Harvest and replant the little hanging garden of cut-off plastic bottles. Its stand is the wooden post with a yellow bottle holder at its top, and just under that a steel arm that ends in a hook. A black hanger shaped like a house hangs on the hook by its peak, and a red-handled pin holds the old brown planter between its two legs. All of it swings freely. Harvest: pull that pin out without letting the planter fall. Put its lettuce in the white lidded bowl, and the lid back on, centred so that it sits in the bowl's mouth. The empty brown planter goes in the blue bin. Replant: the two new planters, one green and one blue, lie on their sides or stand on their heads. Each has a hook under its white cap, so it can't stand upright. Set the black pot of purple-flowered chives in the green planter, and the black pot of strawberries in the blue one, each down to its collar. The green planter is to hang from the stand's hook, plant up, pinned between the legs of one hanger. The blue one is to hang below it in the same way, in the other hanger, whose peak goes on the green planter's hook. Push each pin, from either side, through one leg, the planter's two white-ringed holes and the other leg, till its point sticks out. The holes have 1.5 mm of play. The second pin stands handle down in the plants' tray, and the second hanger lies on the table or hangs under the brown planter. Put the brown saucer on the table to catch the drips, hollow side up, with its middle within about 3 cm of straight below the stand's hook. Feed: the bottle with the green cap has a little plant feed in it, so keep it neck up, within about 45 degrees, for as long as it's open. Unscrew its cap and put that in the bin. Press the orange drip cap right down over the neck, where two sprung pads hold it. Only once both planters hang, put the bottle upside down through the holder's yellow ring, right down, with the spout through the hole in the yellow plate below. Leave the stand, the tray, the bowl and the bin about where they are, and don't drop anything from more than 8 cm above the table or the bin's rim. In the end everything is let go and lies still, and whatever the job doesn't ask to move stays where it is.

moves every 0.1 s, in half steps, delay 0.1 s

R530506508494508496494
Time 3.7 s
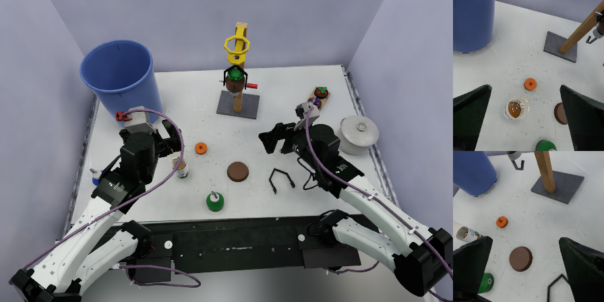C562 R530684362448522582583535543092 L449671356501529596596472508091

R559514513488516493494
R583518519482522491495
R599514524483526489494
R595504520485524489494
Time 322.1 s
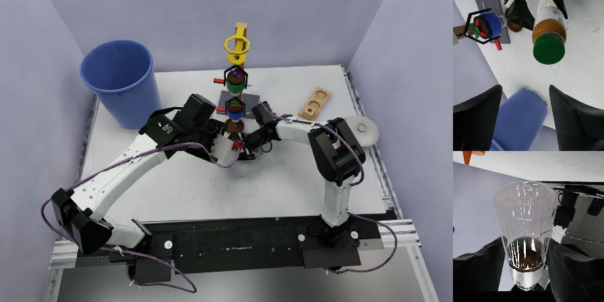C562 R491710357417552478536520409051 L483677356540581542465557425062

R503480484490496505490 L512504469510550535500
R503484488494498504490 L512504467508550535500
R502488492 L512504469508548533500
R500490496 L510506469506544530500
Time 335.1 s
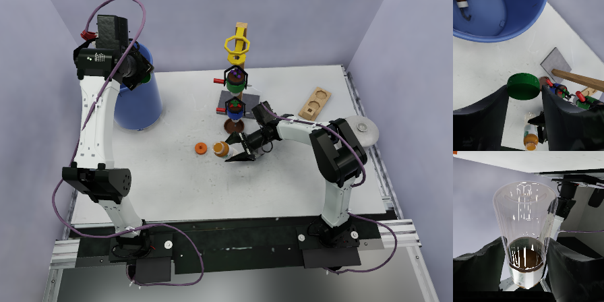C562 R491707356416549475537516409051 L431653395487571569573460555041

L428504564514492533490
L422506570516492537490
L416524575512488541490
L413540577508486543490
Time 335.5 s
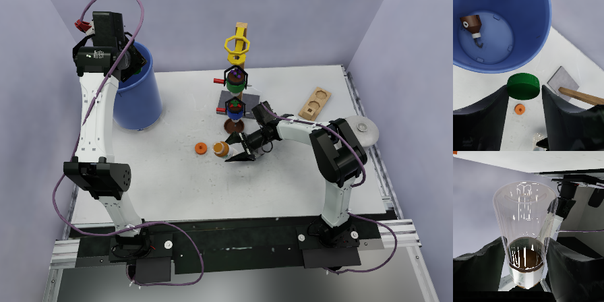C562 R491707356416549475537516409051 L423652403476563574577467554041

L418544573506486540490
L418546571506484542490
L420544565508482543490
L424542560508482541490
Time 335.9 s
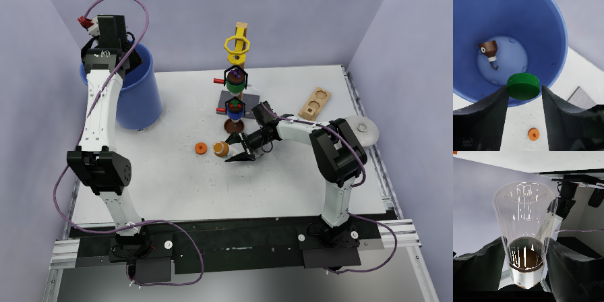C562 R491707356416549475537516409051 L416659411464558573580478557041

L439530545506486530490
L448526539506486526490
L452524531505486524490
L454530527503486522490
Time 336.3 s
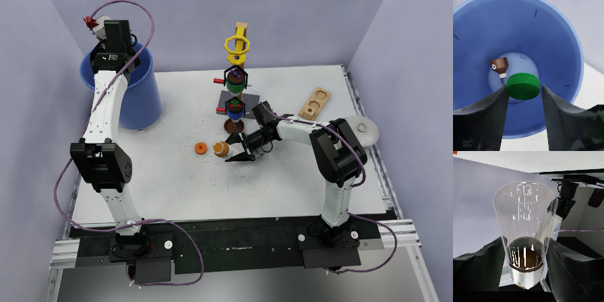C562 R491707356416549475537516409051 L410663417454551573580488559041

L458534526501486520490
L465536522499488516490
L467532518499490514490
L469528514499490514490
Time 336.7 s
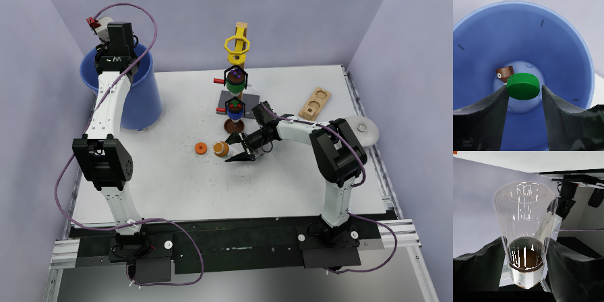C562 R491707356416549475537516409051 L406666420448546571578493562041

L471528512499490512490
L471530512497490512490
L473530510497490510490
L478528507498492508490
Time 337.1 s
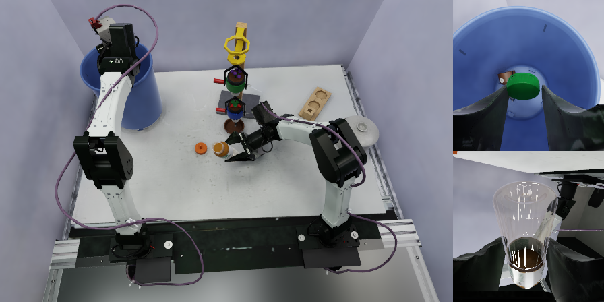C562 R491707356416549475537516409051 L405667422445544571577496563041

L480524503498492506490
L482522503498494506490
L482520501498494504490
L484520501498494504490
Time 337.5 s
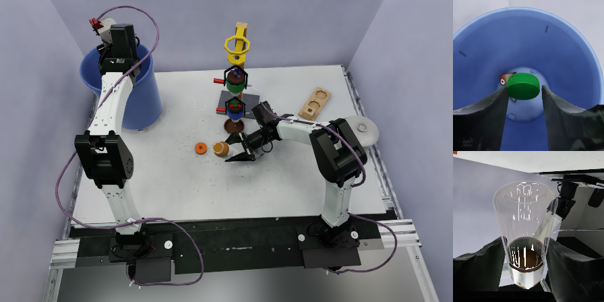C562 R491707356416549475537516409051 L404668422443543570577497564041

L486520501498494504490
L488514501
L492508500
L496500500
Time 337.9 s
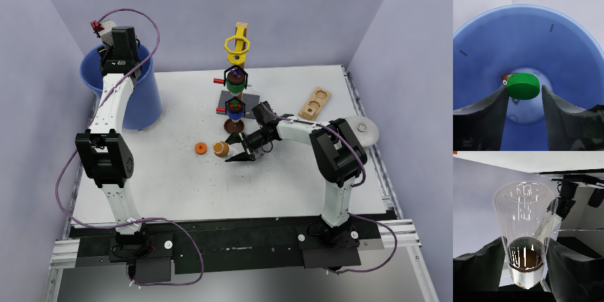C562 R491707356416549475537516409051 L402670423441543569576499566041

hold
L500496500
hold
L502496500
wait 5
L502496498500500498530
L502496498500500498530
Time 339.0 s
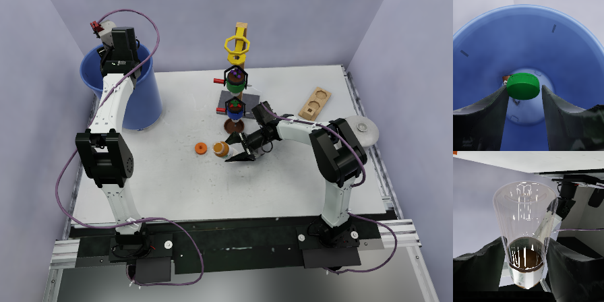C562 R491707356416549475537516409051 L402671423440542568575500566041

L502496498500500500529
L502496498
hold
L502496498
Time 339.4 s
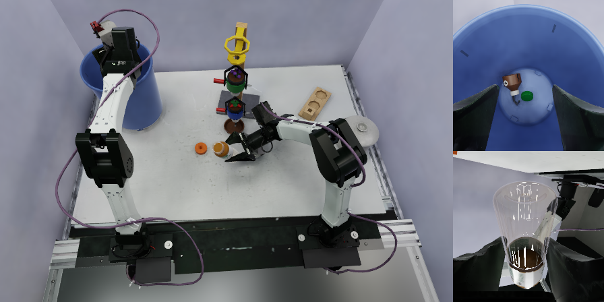C562 R491707356416549475537516409051 L402671423440542568575500566070

L488468467494500494500
L474438436489500489500
L465414404485498483500
L465402378483498479500
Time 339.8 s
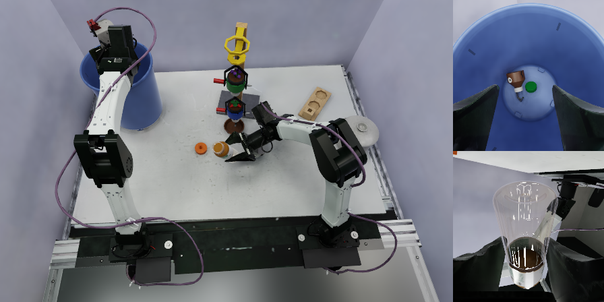C562 R491707356416549475537516409051 L400668419441546566575501566070

L486416369481500477500
L506434370479502477500
L519458379477502477500
L521486413479502481500
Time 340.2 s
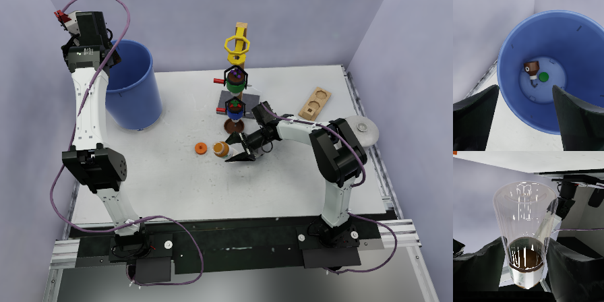C562 R491707356416549475537516409051 L394653404443554562573499568070

L525500413479500479500
L531504408479500479500
L536500396479500477500
L546496390481498475500
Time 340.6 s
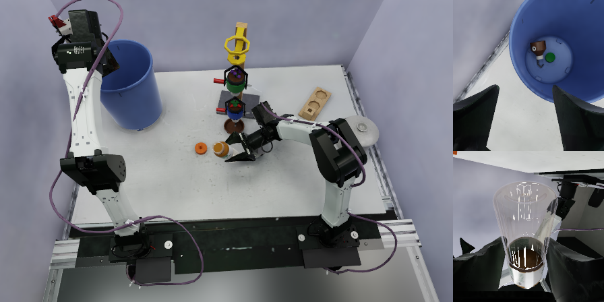C562 R491707356416549475537516409051 L397654393448566555573501568070

L554494391483496475500
L560504393483496475500
L551508423487498481500
L558526431485500481505
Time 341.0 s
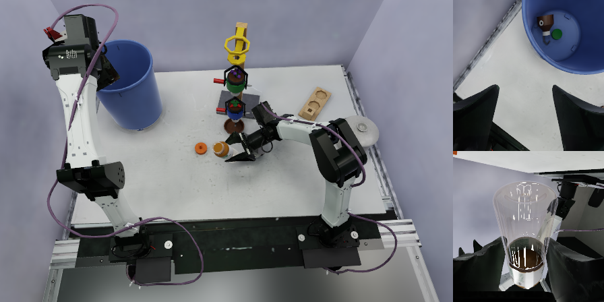C562 R491707356416549475537516409051 L402653379453574548571500570070

L568540438483500481505
L578554434479500479500
L561538449485500483500
L561538453487498483500
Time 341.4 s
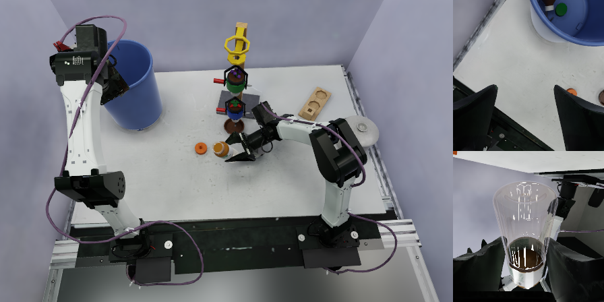C562 R491707356416549475537516409051 L410658371458581542571501570074

L563544454489496481500
L575558448483496481500
L564544460487498483500
L562544468489496483500
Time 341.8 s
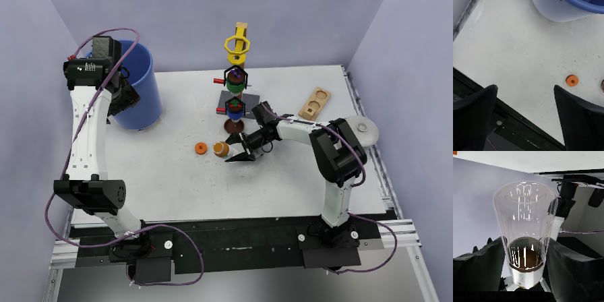C562 R491707356416549475537516409051 L418664366463586536571501570074

L562552468489496483500
L572566462485496481500
L562546474491498485500
L563546484493496484500
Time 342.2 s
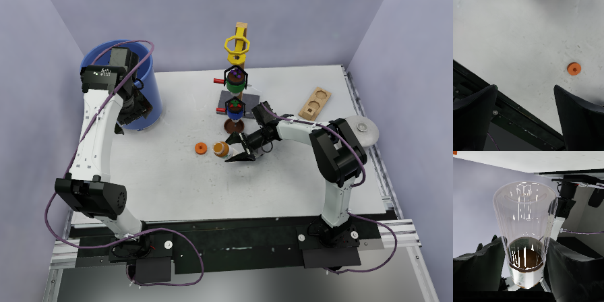C562 R491707356416549475537516409051 L426672362468590529570502571074

L563550488493494484500
L573568484489496483500
L561554485491498485500
L561554491491496485500
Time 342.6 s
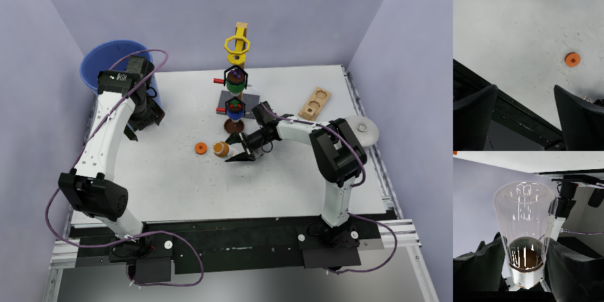C562 R491707356416549475537516409051 L434679360473593524570502571074

L560558497491494485500
L568576498487496485500
L558566495487498487500
L558572503485498487500
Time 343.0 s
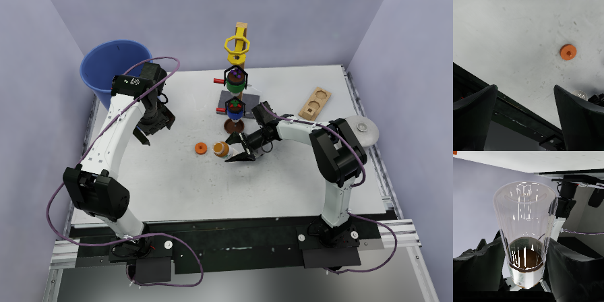C562 R491707356416549475537516409051 L441686361478595522569500572074

L558574507485496487500
L566586508483496485500
L556574501483498487500
L556572505483498487500
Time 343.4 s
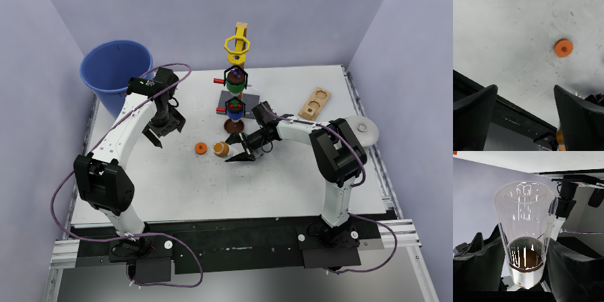C562 R491707356416549475537516409051 L449695363483597517568500573074

L555570511485496487500
L561582514483498487500
L552568507485498489500
L551566511485498489500
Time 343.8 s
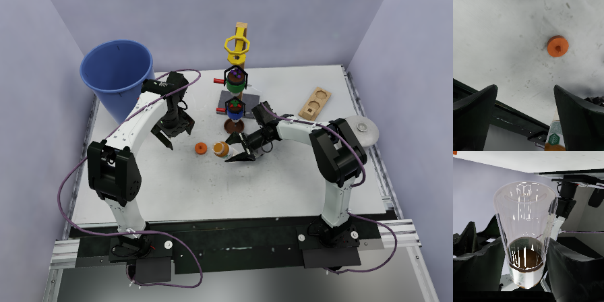C562 R491707356416549475537516409051 L456706367488599510568501574074

L551564517487498487500
L555568523485498487500
L549558519487500487500
L545546519491500487500
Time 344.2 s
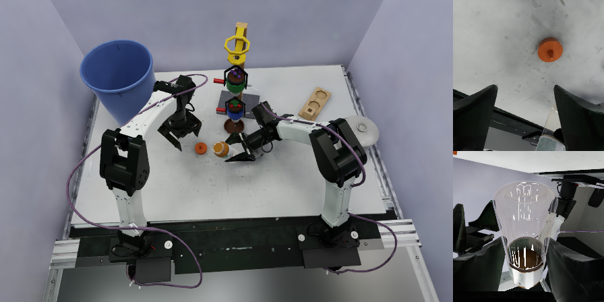C562 R491707356416549475537516409051 L460714371491599505567502574074

L539534514493498490500
L537530514493498490500
L533532510490500491500
L530530502488500493500
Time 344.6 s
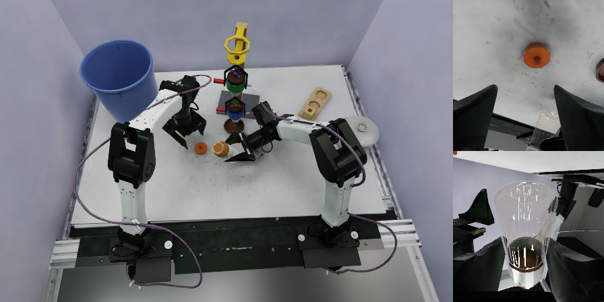C562 R491707356416549475537516409051 L464719376495600504566500575074

L526524498490500495500
L524520497490500495500
L524518493490500495500
L524520495490500495500
